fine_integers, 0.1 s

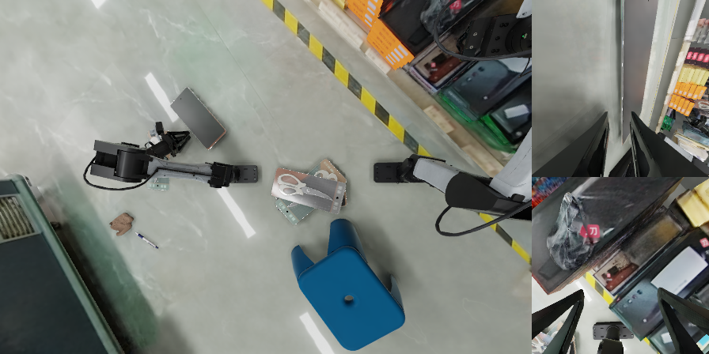R 278 -356 307, 44 0 -90, -1 -100 0, 98. L 161 507 23, 53 -63 -57, 38 -43 82, 30. Camera 23 -4 853, -4 21 -98, -2 -98 -21
27779,-35562,30745,-30584,156,-7115,9820,16139,50658,2339,20648,7684,3920,3013

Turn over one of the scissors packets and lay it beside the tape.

27777,-35561,30746,-30583,155,-7115,9820,16786,50173,2097,20740,7669,3977,2966
